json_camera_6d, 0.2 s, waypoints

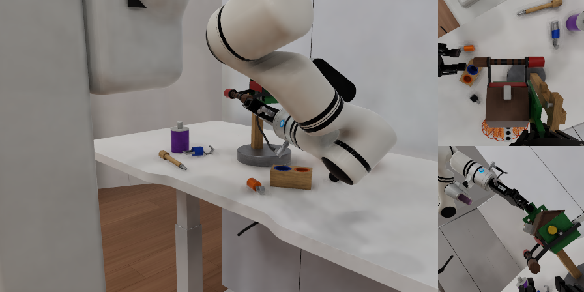R 77 -71 806, -29 -25 92, 80 47 38, 36. L 110 -230 951, 32 89 32, -29 -23 93, 10. Camera 282, 0 -97 -24
{"right": {"position": [0.077, -0.071, 0.806], "rotation": [0.529, -0.847, -0.057, 0.796, 0.472, 0.380], "gripper": 0.036}, "left": {"position": [0.110, -0.230, 0.951], "rotation": [-0.902, 0.389, -0.187, -0.293, -0.232, 0.928], "gripper": 0.010}}

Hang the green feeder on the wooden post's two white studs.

{"right": {"position": [0.077, -0.072, 0.806], "rotation": [0.529, -0.847, -0.058, 0.796, 0.471, 0.380], "gripper": 0.036}, "left": {"position": [0.107, -0.231, 0.956], "rotation": [-0.901, 0.390, -0.188, -0.294, -0.233, 0.927], "gripper": 0.000}}
